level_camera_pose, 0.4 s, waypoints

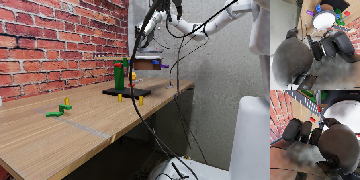R 36 -43 927, -34 88 32, 77 7 64, 3, tips -57 -156 223, -56 -166 222, -30 -140 134, -6 -137 139, 10 -146 127. L 172 -159 726, 27 93 25, -55 -7 83, 33, tips -60 149 218, -59 192 219, -28 153 120, -7 157 116, 12 161 110. Camera 242, 0 22 98, 100 0 0
R509489482466588532577507564003t500500500i500500500m500500500r500500500l500500500 L543460431527593525445493583033t500500500i500500500m500500500r500500500l500500500

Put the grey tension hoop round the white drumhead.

R504488469467587536578504562000t499501501i500499500 L543460432527593525445493583035i500499500
